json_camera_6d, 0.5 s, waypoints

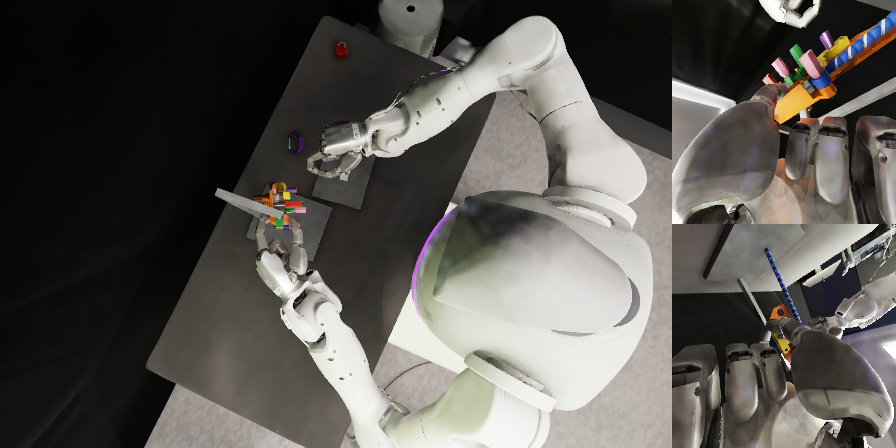R -49 -127 935, -56 64 53, 80 58 16, 0, tips -43 -84 191, -43 -87 190, -29 -70 100, -9 -76 95, 8 -85 85. L -119 -6 807, 12 -95 29, -99 -12 4, 32, tips -47 77 195, -46 119 195, -23 78 97, -4 79 90, 17 85 83. Camera 1089, 0 -9 -100
{"right": {"position": [-0.049, -0.127, 0.935], "rotation": [0.197, -0.514, 0.835, 0.801, 0.575, 0.164], "gripper": 0.000, "thumb": [-0.043, -0.084, 0.191], "index": [-0.043, -0.087, 0.190], "middle": [-0.029, -0.070, 0.100], "ring": [-0.009, -0.076, 0.095], "little": [0.008, -0.085, 0.085]}, "left": {"position": [-0.119, -0.006, 0.807], "rotation": [0.004, 0.291, 0.957, -0.993, -0.115, 0.039], "gripper": 0.032, "thumb": [-0.047, 0.077, 0.195], "index": [-0.046, 0.119, 0.195], "middle": [-0.023, 0.078, 0.097], "ring": [-0.004, 0.079, 0.090], "little": [0.017, 0.085, 0.083]}}

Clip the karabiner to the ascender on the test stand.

{"right": {"position": [-0.049, -0.127, 0.935], "rotation": [0.196, -0.514, 0.835, 0.802, 0.575, 0.165], "gripper": 0.000, "thumb": [-0.043, -0.084, 0.191], "index": [-0.043, -0.087, 0.190], "middle": [-0.029, -0.070, 0.100], "ring": [-0.009, -0.076, 0.095], "little": [0.008, -0.085, 0.085]}, "left": {"position": [-0.119, -0.007, 0.807], "rotation": [0.003, 0.291, 0.957, -0.993, -0.114, 0.038], "gripper": 0.051, "thumb": [-0.051, 0.068, 0.197], "index": [-0.048, 0.125, 0.197], "middle": [-0.023, 0.078, 0.097], "ring": [-0.004, 0.079, 0.090], "little": [0.017, 0.085, 0.083]}}
